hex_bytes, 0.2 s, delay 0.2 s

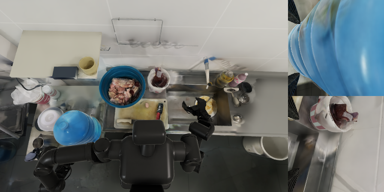R 344 1138 329, -22 58 78, 96 -1 28, 95. L -555 1296 -28, 2 74 68, 100 -1 -2, 95. Camera 1506, 0 96 29, 100 0 0

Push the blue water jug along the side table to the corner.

8008008008008008000008157FB81E80180E806000
